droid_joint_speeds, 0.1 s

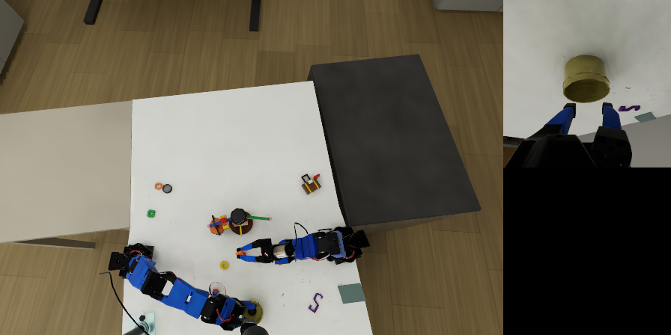R joints 12 24 50 -71 91, -11 -6 94, -1 100 -3, 100 1 -3, 9. L joints 21 43 -41 52 86, -158 -13 72, -28 -52 -81, 83 -55 6, 34. Camera -25 -43 894, 33 -1 -94, -8 -100 -1

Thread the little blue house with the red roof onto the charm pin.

[0.00, 0.00, 0.00, 0.00, 0.00, 1.00, -0.01, -0.28, 0.21, 0.34, -0.70, 0.69]
